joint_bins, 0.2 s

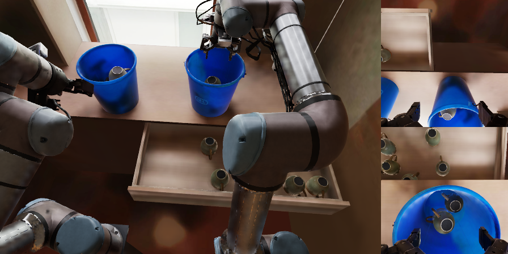R joints 97 -67 62 -91 -89 7, 662 -83 348, 12 3 -99, -1 100 3, 88. L joints 73 -127 112 -102 -82 -16, 367 358 423, 48 -1 -88, 0 100 -2, 88. Camera -92 -13 946, 57 2 -82, 7 -100 2

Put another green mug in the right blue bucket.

128 128 128 128 128 128 255 128 128 128 128 128 128 255
